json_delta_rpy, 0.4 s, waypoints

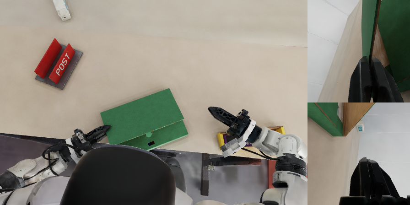R 267 -152 98, 41 91 -11, 6 9 99, 0. L 164 127 75, 70 -69 -14, -44 -27 -85, 2. Camera 83 -21 684, 29 6 -96, 19 -98 0

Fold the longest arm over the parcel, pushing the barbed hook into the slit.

{"right": {"position": {"x": 0.6, "y": 2.5, "z": 1.8}, "rotation": {"roll": 0.6, "pitch": -0.3, "yaw": 0.3}}, "left": {"position": {"x": -11.9, "y": 6.3, "z": -7.4}, "rotation": {"roll": 3.0, "pitch": -4.7, "yaw": -2.1}, "grip": 0.00}}
